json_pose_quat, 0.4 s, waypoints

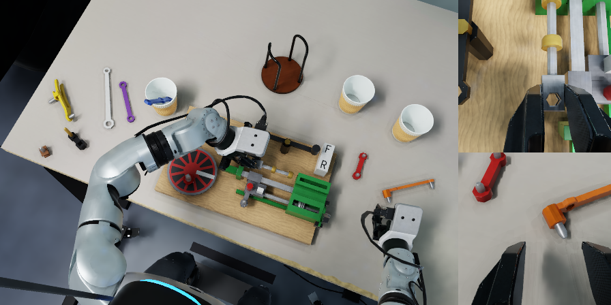R 377 -280 34, 81 21 -55, 26 -97 0, 37. L 339 19 78, 7 -64 -76, -99 -12 0, 16. Camera 61 -52 944, 30 14 -94, 43 -90 0
{"right": {"position": [0.377, -0.280, 0.034], "rotation": [0.060, -0.874, -0.114, -0.469], "gripper": 0.037}, "left": {"position": [0.339, 0.019, 0.078], "rotation": [0.228, 0.702, -0.624, 0.256], "gripper": 0.016}}

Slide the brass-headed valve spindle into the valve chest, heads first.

{"right": {"position": [0.377, -0.285, 0.035], "rotation": [0.056, -0.873, -0.110, -0.472], "gripper": 0.038}, "left": {"rotation": [0.229, 0.702, -0.624, 0.256], "gripper": 0.000}}
